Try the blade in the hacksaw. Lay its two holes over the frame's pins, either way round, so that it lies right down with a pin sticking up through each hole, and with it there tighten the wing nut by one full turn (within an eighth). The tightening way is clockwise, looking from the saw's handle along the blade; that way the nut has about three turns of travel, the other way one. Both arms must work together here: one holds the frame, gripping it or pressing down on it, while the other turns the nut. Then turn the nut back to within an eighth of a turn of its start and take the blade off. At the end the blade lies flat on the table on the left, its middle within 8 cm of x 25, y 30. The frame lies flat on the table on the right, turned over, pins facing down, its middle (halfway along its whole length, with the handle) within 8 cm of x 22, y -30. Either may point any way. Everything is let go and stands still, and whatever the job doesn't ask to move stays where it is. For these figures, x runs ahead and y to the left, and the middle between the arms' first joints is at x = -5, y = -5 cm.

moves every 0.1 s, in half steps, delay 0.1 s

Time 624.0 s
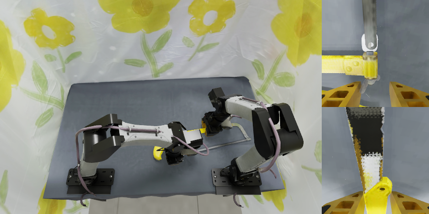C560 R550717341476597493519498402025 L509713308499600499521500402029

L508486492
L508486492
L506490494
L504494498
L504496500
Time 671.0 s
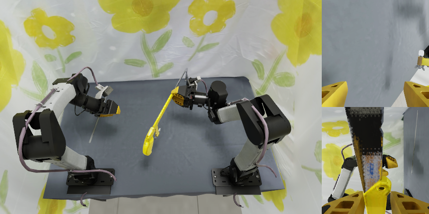C560 R509672366402502522500600495025 L449685350573568499566429477059

L600456498481498441500
L599462486471496442500
L599468474461494442500
L594466467455492445500
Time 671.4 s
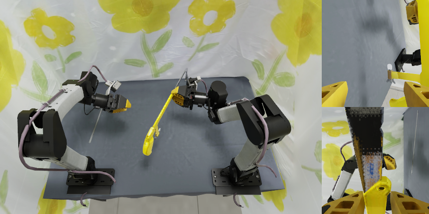C560 R509672366402502522500600495025 L464680354589546500545415474059

L588462457449494449500
L573464450441496455500
L559480447432500466500
L533500454431500482500
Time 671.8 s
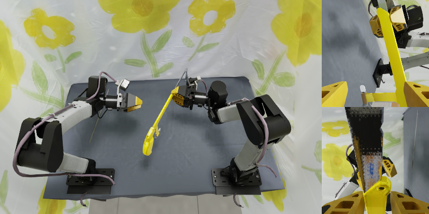C560 R509672366402502522500600495025 L478672353598520503520406471059

L528510462435500490500
L526506472453500489500
L529506476459502490500
L525520481456500495500
